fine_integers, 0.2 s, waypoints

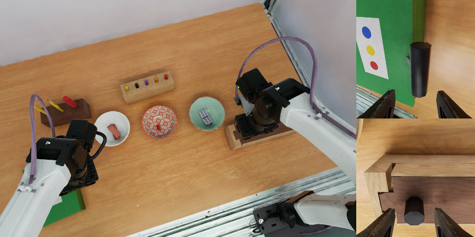R 260 -259 85, -4 0 -100, -2 -100 0, 41. L 262 265 92, -7 38 -92, 11 -91 -39, 43. Camera 153 -3 759, 29 -9 -95, -29 -96 0
26023,-25947,8486,31367,-319,-557,4088,26173,26529,9215,-27368,-1729,705,4263

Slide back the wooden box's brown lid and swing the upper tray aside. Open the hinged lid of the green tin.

26282,-25963,7891,31401,-389,-164,4035,26835,26979,7949,-27522,-1603,387,4174
